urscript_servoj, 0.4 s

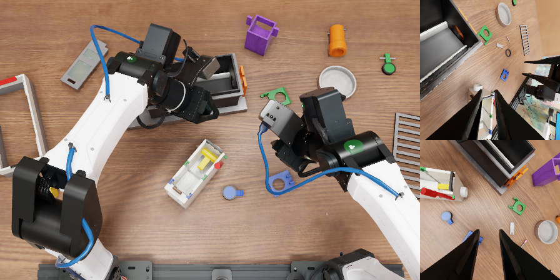R joints 20 72 52 -42 -9 -34, 279 -119 143, 38 30 -87, 81 -57 15, 33. L joints -19 103 82 -53 38 5, 331 27 156, -1 -65 -76, -48 -66 57, 21. Camera 28 35 895, 31 -1 -95, 0 -100 1
servoj([0.3498, 1.2640, 0.9114, -0.7372, -0.1649, -0.6013]) # right
rq_move(164) # right
servoj([-0.3386, 1.7974, 1.4236, -0.9315, 0.6598, 0.0835]) # left
rq_move(198) # left

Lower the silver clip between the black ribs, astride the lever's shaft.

servoj([0.1174, 1.4643, 1.1044, -0.8826, -0.2370, -0.8263]) # right
rq_move(162) # right
servoj([-0.3244, 2.0149, 1.6862, -1.1694, 0.8775, 0.1589]) # left
